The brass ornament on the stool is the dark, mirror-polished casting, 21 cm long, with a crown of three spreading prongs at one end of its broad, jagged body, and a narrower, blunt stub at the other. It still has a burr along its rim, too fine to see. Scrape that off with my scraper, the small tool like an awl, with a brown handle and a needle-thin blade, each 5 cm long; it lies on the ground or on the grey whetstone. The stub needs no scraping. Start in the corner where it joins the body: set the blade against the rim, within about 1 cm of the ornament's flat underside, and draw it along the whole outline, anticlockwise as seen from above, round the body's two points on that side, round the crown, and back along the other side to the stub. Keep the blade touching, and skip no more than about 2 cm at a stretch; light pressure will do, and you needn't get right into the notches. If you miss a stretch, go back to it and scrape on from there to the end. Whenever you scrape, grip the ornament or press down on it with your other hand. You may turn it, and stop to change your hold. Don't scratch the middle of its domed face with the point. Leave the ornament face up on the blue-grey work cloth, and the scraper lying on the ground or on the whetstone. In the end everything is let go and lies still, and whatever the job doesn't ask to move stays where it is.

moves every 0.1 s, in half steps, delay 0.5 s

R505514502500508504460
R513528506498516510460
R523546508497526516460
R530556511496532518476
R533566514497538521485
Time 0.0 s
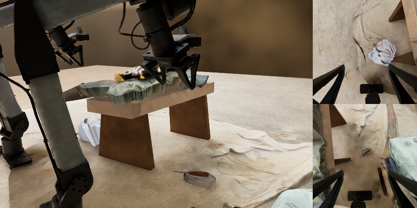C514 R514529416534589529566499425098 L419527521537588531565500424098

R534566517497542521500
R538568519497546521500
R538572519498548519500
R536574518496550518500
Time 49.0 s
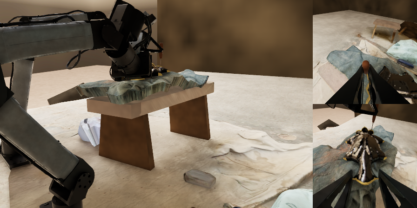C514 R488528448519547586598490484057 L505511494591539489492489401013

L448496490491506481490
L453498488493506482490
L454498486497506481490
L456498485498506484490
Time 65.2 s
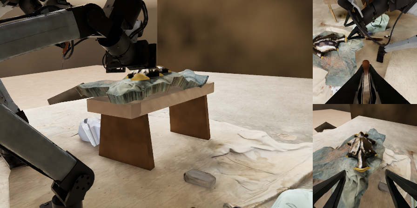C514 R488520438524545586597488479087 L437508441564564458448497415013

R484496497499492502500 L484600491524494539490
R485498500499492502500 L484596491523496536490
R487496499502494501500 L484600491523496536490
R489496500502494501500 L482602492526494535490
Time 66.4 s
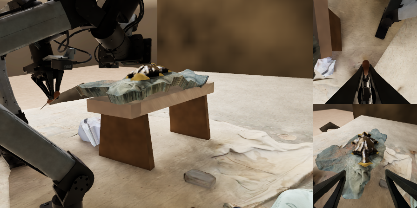C514 R484517434520546586598490482087 L428544433523595481453494412013

L481602498525498533490
L478600499525498533490
L477600499523500532490
L476602500521500531490
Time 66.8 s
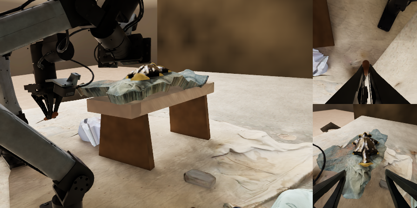C514 R484517434520546587598490483087 L426555431510599489455494411013

L474598504519500530490
L472596505518500528490
L473586506516500524490
L473576508513502521490
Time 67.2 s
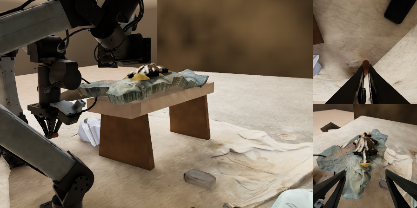C514 R484517434520546587598490483087 L425571429493600500457497410013

L472566509512502516490
L470558513511502514490
L470550513511502514490
L471544516511502514490
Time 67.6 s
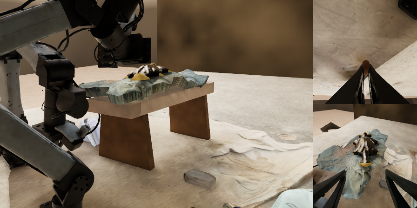C514 R484517434520546587598490483087 L424585428482598506459498409013

L471536516511504514490
L469534517511504514490
L466532518511504514490
L465534520511504516490
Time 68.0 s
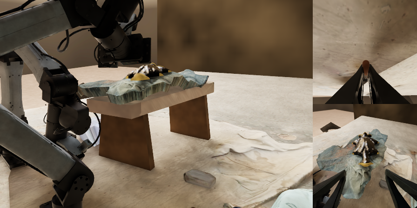C514 R484517434520546587598490483087 L424593428479598507460498409013

L465536520512504516490
L465530520512504516490
L465524520511504514490
L464518522511504514490
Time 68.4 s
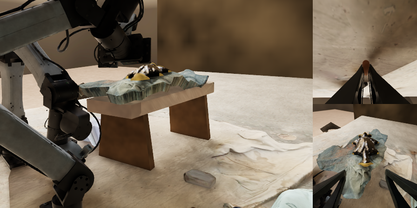C514 R484517434520546587598490483087 L425597427480598507460498409013

L464516522511504514490
L465514520511504514490
L465514520511504514490
L470512519511504514490
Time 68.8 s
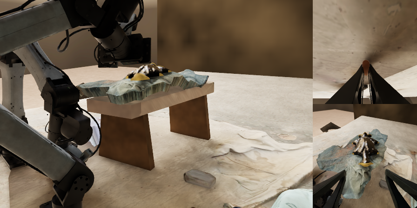C514 R484517434520546587598490483087 L425599427479598507460497408013

L476506516509502510490
L486502511506502507490
L492498508
L497498503
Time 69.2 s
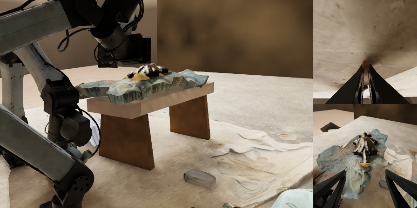C514 R484517434520546587598490483087 L424600427479597507460498409013

hold
hold
hold
hold
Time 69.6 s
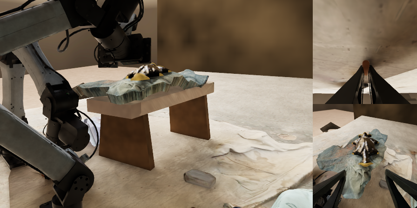C514 R484517434520546587598490483087 L420601429473596511459499409013

L502500501500500500529
L502500501500500500529
L502500501500500500523
hold
hold
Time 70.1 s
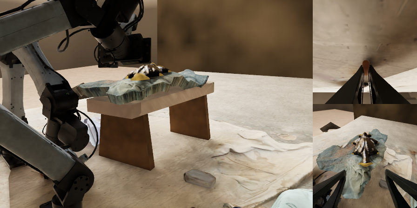C514 R484517434520546587598490483087 L420601430473596511459499409013

hold
L503480499
L503462499
L503434497
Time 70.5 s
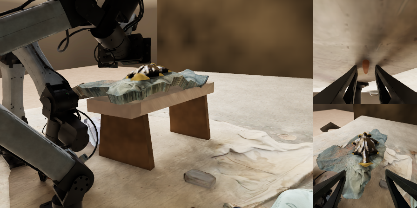C514 R484517434520546587598490483087 L420601430473595511458499409041

L506412496
L505402498498500495500
L502402501
L496430505
L493458506
L493476506
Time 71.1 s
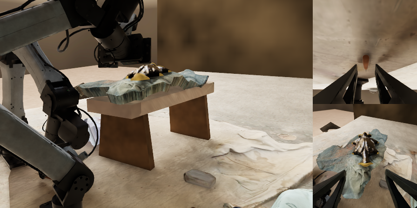C514 R484517434520546587598490483087 L420597430471595513458499409041

L499482502
L503484499498498495500
L505486498496498494500
L506486496496500494500
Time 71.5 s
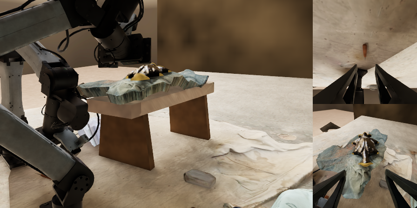C514 R484517434520546587598490483087 L421586429472595512458499409041

L506490496496500494500
L505494498
hold
hold
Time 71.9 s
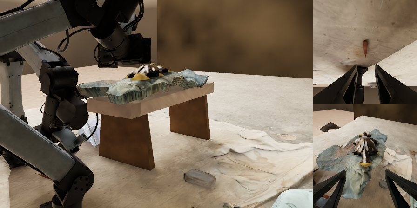C514 R484517434520546587598490483087 L419585430470595513458500409041

hold
hold
hold
hold
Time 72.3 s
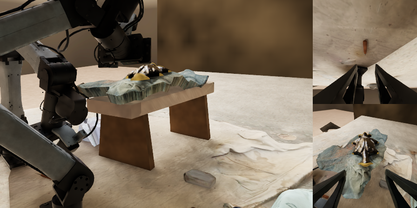C514 R484517434520546587598490483087 L420583430473596511458499409041

hold
hold
hold
hold
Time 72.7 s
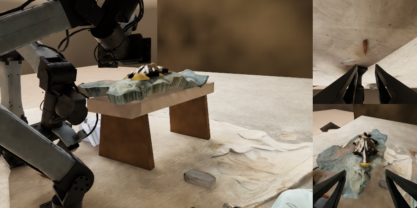C514 R484517434520546587598490483087 L420583430473596511458499409041

hold
hold
hold
hold
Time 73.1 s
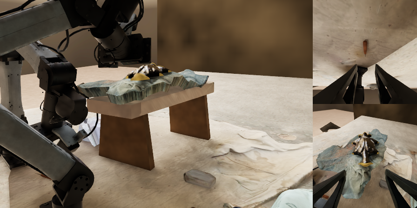C514 R484517434520546587598490483087 L420583429473596511458499409041

done
